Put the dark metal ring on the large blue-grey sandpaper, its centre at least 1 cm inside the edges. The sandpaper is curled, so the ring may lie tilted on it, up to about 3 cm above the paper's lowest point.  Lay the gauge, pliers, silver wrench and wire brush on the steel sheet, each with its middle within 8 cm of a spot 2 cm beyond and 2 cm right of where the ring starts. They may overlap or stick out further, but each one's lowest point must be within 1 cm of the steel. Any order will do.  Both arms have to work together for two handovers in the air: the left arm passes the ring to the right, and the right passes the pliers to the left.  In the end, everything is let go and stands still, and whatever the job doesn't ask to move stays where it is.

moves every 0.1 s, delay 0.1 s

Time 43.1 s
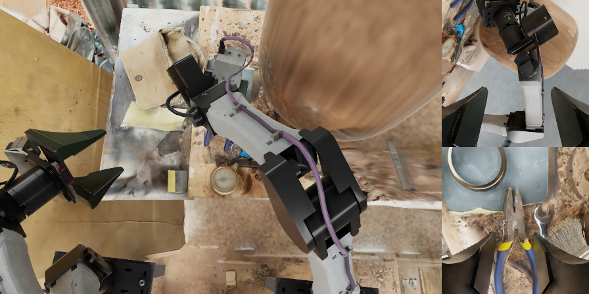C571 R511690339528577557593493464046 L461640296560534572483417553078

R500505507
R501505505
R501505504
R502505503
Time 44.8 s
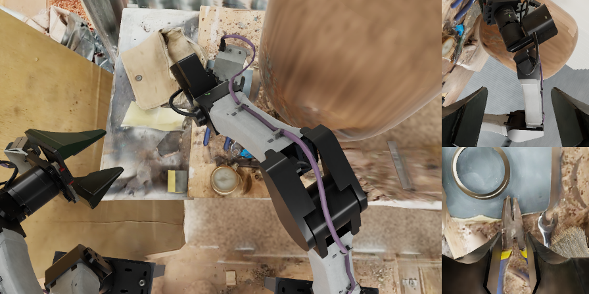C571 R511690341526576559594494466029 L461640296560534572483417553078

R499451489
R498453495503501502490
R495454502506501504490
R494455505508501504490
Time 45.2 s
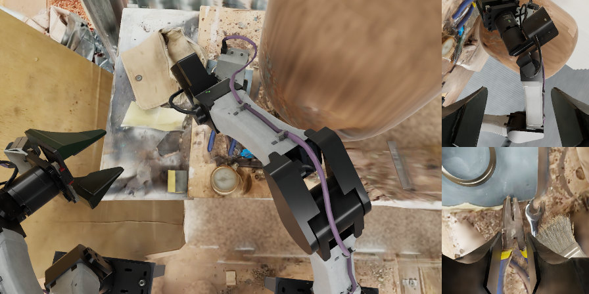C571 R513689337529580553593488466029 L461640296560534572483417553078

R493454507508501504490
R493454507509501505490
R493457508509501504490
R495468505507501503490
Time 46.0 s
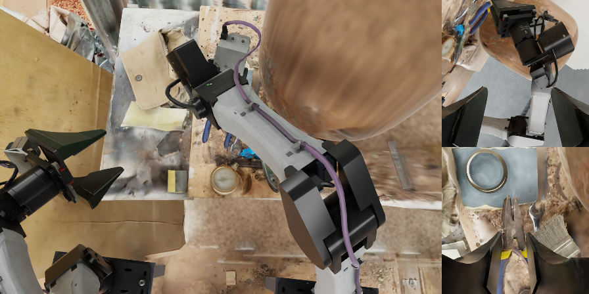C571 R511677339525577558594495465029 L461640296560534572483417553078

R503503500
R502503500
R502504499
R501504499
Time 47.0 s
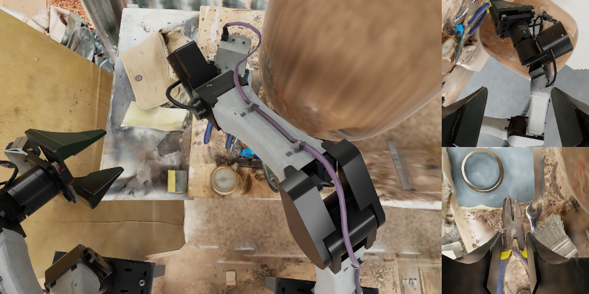C571 R512678338527577558593494465029 L461640296560534572483417553078

hold
R491492494499499504490
R483483486498499508490
R471470472496498515490
R461457460494497522490
R458454458494498526490
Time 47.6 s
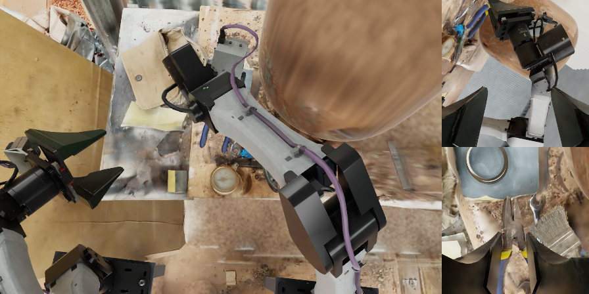C571 R508675334523579557594497466029 L461640296560534572483417553078

R460459460492499527490
R468472468491500523490
R468481470489500524490
R465481470489500526490
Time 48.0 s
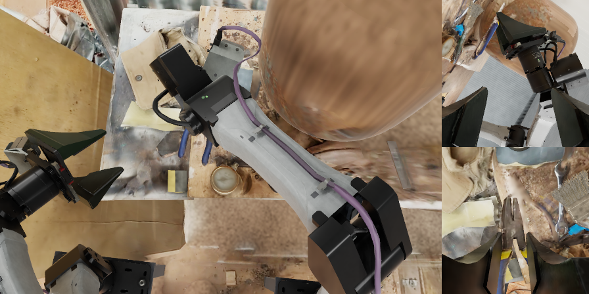C571 R498665325505584554593516467029 L461640296560534572483417553078

R460477470489500530490
R458476469488500532490
R458480471487499533490
R457483475486499533490
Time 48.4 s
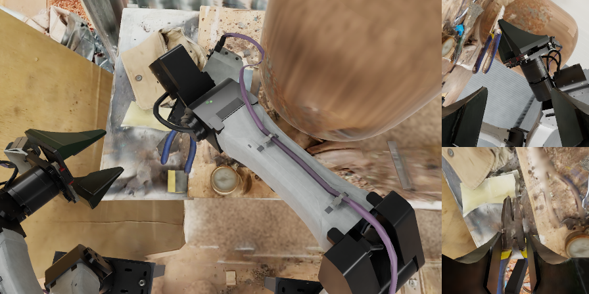C571 R488660317484587546586535463029 L461640296560534572483417553078

R456483480487499534490
R454478484488499535490
R456474487488498536490
R456470489489497538490
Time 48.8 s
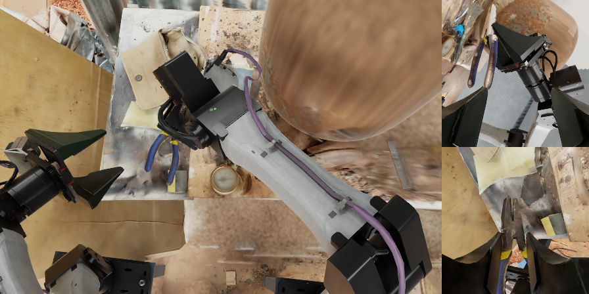C571 R481660312467587537577547457029 L461640296560534572483417553078

R459468491489496538490
R463467493489496538490
R466464494489495538490
R468462494489493539490
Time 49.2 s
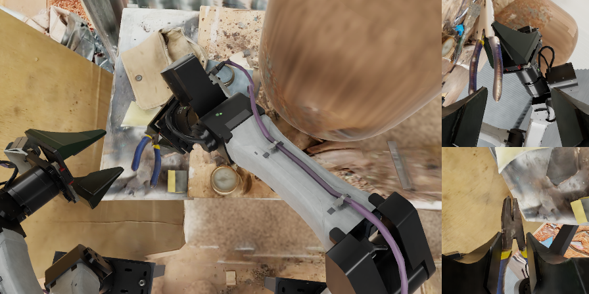C571 R472659309446579528563560451029 L461640296560534572483417553078

R472461493490491539490
R476460492490490539490
R482460490490488538490
R486460488490486537490
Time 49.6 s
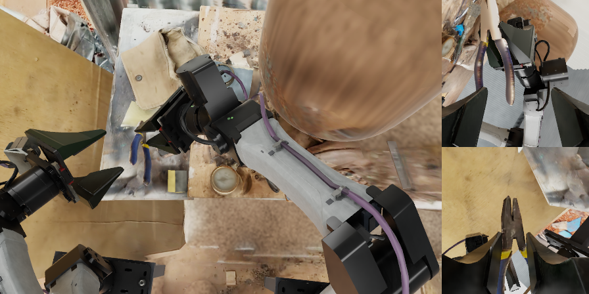C571 R468656308426565520546570445029 L461640296560534572483417553078

R490462488492485533490
R493466487494485528490
R493472488496487521490
R494479490496489516490
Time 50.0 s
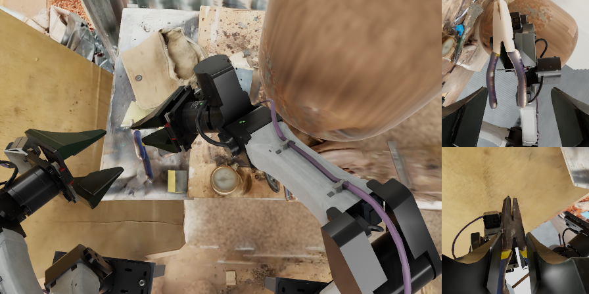C571 R466649307412545511532576443029 L461640296560534572483417553078

R495484491497491512490
R497489493497493509490
R498492493496493508490
R498492494496493507490
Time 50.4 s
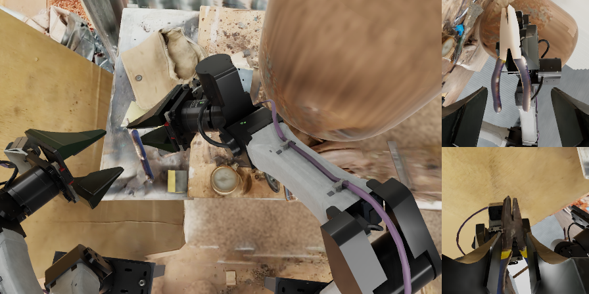C571 R465647306410541510530577444029 L461640296560534572483417553078

R498493494497494506490
R499496494497495505490
R499495495498496504490
R499497496499497502490
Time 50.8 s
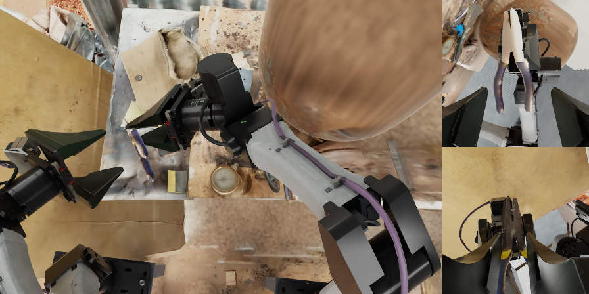C571 R465645305407536505527578443029 L461640296560534572483417553078

R500500497
R500502499
hold
hold
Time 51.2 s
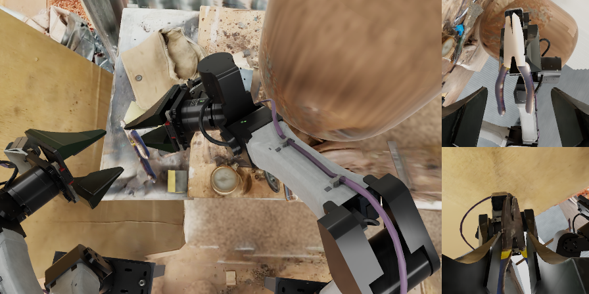C571 R465645305407535503527578443029 L461640296560534572483417553078

hold
L507504503498500500500
L513507506497499499500
L512508506497499499500
L509504508499497500500
L505501512500496500500
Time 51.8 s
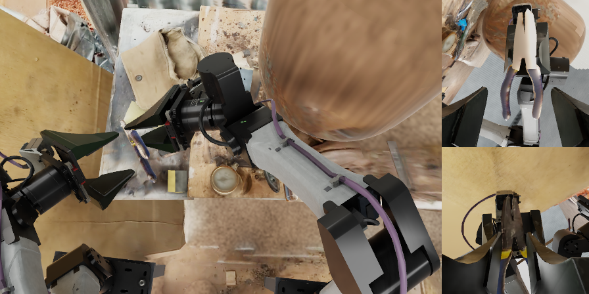C571 R465645305407535503527577443029 L466642296562535570483419556078

L507502511499497500500
L506501511500497500500
L502499510501496501500
L502499509501496501500
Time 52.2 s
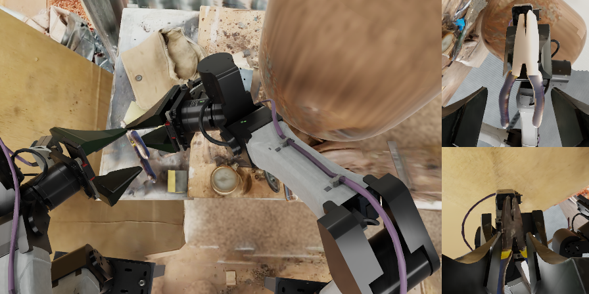C571 R465645304407536503528577443029 L469644298563536569481421558078

L502499509502496502500
L503499508502497502500
L502499507502497502500
L501498507502497502500
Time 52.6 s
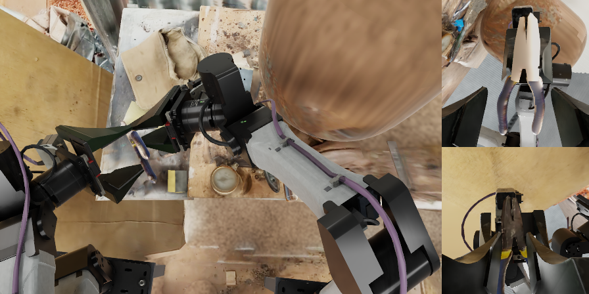C571 R465645304407536503528577443029 L471644299562536569480421559078

L499498506503498502500
L499498505503498502500
L498498504503498502500
L498498503503498502500
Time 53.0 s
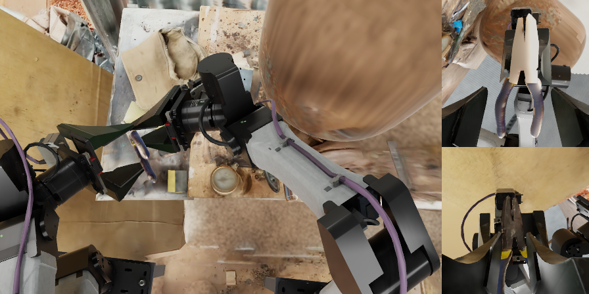C571 R465646304407536503528577443029 L471644300562536570480422559078

L499498503503499502460
L499498503503499502460
L499498503503499502460
L499498502502499502460
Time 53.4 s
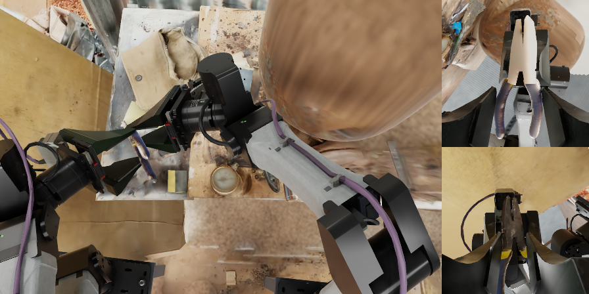C571 R465646305407536504528577443029 L471644300561536570480421558056

L499498502502499501460
L499498502502499501460
L499498502
L499499501
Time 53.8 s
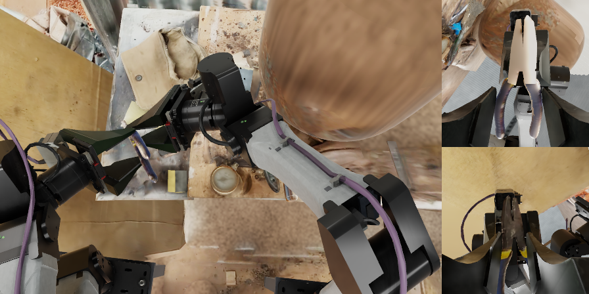C571 R465646305407536504528578444029 L471644301561536571480421558056

L499499501
hold
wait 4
R500500500499500500521
R500500500499500500521
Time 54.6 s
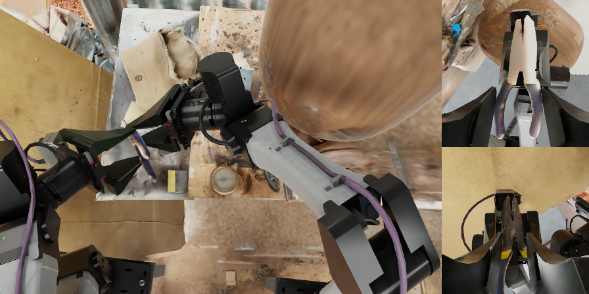C571 R465645305407536504528578444030 L471644301560536571480420557056

R500500499499500500519
R501501499 L502499498
R501502498 L503498497499503498490
R501502498 L503498497499503498490
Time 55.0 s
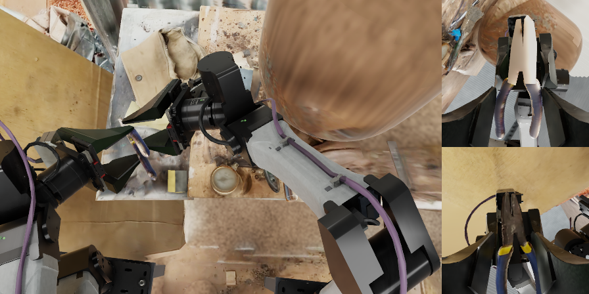C571 R465645305407536504527576441049 L470644302558536573480419556056

R501502498 L503498497499503498490
R510503503 L496499493500504501490
R520504507 L488501489501504504490
R531505498502499496500 L487506491501505509490
R539505487503499493500 L494508492502508513490
